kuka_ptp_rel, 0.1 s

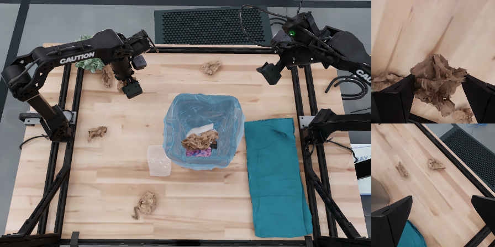R joints -39 63 67 -59 -1 -1, 176 -246 249, 36 45 -82, 78 -62 0, 79. L joints 37 94 70 -64 1 7, 167 217 104, 1 -1 -100, -88 -48 0, 56. Camera -298 11 1019, 32 0 -95, 1 -100 1

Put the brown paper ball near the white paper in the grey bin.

R: GRIP(79.4)
L: PTP_REL {A1 -2.07, A2 -0.88, A3 2.32, A4 -1.01, A5 0.79, A6 -0.56}
L: GRIP(14.6)
